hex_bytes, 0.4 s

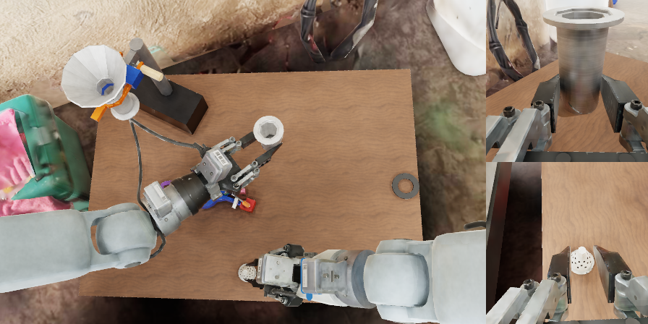R -76 808 22, -71 71 6, 8 0 100, 23. L -36 775 250, 79 17 59, 59 0 -80, 34. Camera 967, -11 96 26, 99 11 0

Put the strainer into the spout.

7C5807889800800800CA7800800800800800800CE1
